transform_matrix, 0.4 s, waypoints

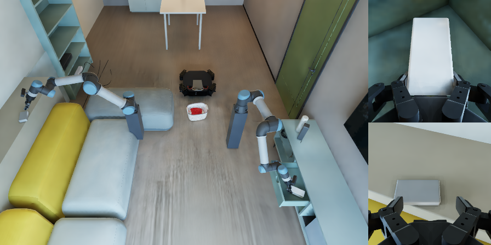R 281 -1487 800, 22 -63 -74, -94 -33 0, 85. L 817 1011 198, 29 49 -82, 86 -50 1, 62. Camera 1858 -15 2311, -67 0 -74, 0 100 0
right matrix: 0.245 -0.944 0.221 0.281 -0.702 -0.330 -0.631 -1.487 0.668 -0.001 -0.744 0.800; gripper: 0.085
left matrix: 0.408 0.865 0.292 0.817 0.712 -0.502 0.491 1.011 0.571 0.008 -0.821 0.198; gripper: 0.062

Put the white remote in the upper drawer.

right matrix: 0.246 -0.944 0.221 0.282 -0.705 -0.331 -0.628 -1.486 0.666 -0.001 -0.746 0.798
left matrix: 0.413 0.866 0.281 0.812 0.714 -0.499 0.491 1.013 0.566 -0.002 -0.825 0.191; gripper: 0.022
